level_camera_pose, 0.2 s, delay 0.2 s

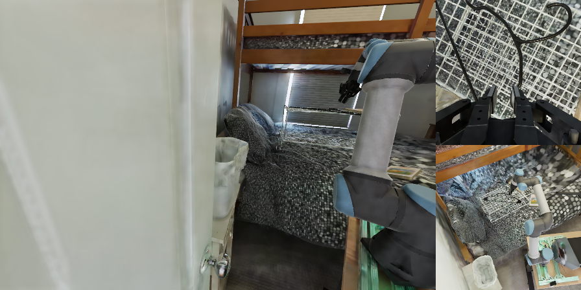R 730 75 1037, -20 97 16, 96 17 20, 22. Camera 500, 1 34 94, 100 -3 0
R682519509480597516596517520022

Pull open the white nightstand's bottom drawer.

R660520475477597512596525487044
